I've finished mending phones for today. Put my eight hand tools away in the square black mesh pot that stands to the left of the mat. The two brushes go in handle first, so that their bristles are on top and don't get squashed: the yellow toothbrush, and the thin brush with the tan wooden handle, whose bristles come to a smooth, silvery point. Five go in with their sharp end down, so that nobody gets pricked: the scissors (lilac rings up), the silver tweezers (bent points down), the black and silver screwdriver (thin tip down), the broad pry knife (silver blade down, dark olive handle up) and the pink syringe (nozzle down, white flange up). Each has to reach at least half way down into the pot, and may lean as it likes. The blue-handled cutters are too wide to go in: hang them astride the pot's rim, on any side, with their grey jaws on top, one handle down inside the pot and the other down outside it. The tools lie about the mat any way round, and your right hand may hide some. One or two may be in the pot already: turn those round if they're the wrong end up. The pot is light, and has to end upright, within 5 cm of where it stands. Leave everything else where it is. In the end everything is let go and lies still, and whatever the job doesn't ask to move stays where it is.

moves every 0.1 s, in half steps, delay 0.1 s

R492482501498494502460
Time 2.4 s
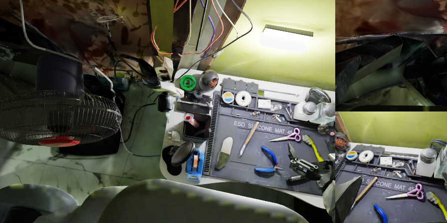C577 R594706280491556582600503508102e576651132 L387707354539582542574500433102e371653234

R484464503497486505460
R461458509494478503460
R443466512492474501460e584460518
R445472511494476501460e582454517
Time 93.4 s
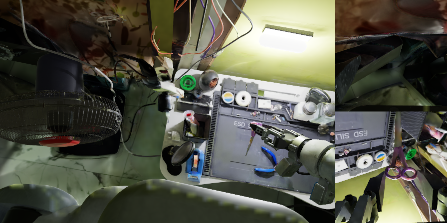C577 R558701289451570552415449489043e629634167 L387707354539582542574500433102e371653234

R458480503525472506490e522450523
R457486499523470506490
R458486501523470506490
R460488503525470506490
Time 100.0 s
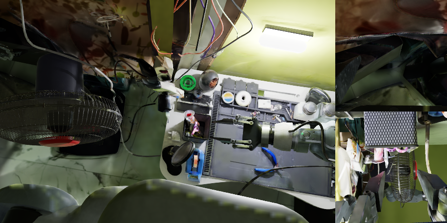C577 R532712287406531515485503401037e639619229 L387707354539582542574500433102e371653234

R549490480496506488495
R559498474496506487500
R556500481496506488500
R551500479496506488500
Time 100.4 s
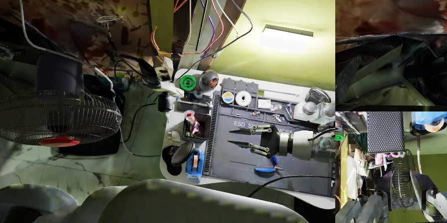C577 R544711282410540518481501402026e641616212 L387707354539582542574500433102e371653234

R559506476496508487500
R551506479496508490500
R549506480496506490500
R559510476496506487500
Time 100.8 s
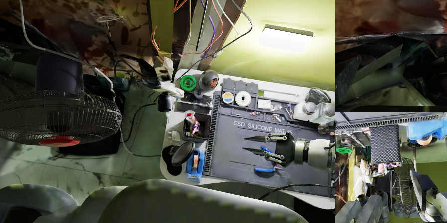C577 R554713277415548520477499403026e640616197 L387707354539582542574500433102e371653234

R550506484498508488500
R548506484498508488500
R555510477496506487500
R546510484496506488500
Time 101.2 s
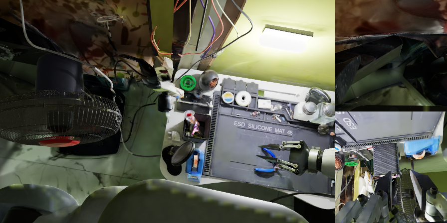C577 R565716272420556522473499404026e637619184 L387707354539582542574500433102e371653234

R546510486496508488500
R556514481495508485500
R555516479495510483500
R545516480495510481500
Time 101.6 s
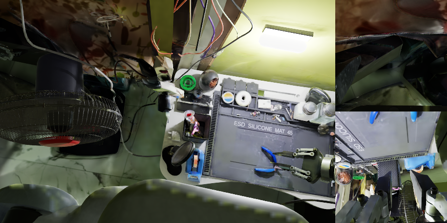C577 R576719268428565523468498405026e634621174 L387707354539582542574500433102e371653234

R537514482493510481500
R532510485493510483500e487490474
R526510487495508483500e491486481
R524512488495508483500
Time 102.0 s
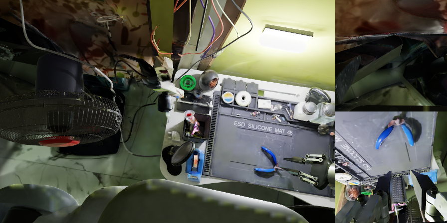C577 R584723264439576524461498408026e630620167 L387707354539582542574500433102e371653234

R519510491493508483500
R517508493493510483500
R513508494498506490500
R511508492
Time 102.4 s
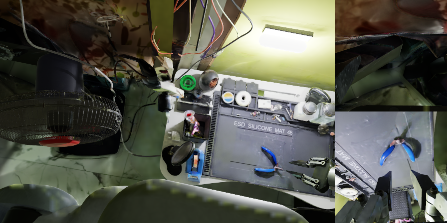C577 R588725262450583524456499410026e629619165 L387707354539582542574500433102e371653234

R509506494e503486506
R512510496e506484509
R510510496
R512510496
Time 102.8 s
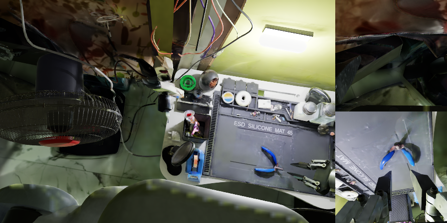C577 R590727261451583524456500410026e629617165 L387707354539582542574500433102e371653234

R508512497
R506514499
R504514499
R504510499
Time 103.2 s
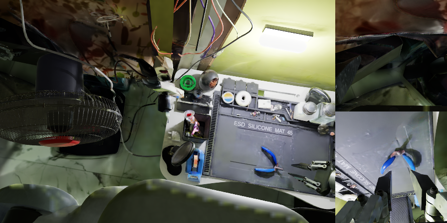C577 R591729261450583524456500410026e629617165 L387707354539582542574500433102e371653234

R502504498
hold
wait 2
R496520503
R490536504
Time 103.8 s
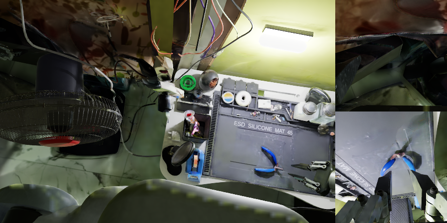C577 R591731261451583524456500410026e630617167 L387707354539582542574500433102e371653234

R490536500
R492528499
R494524501
R494522499
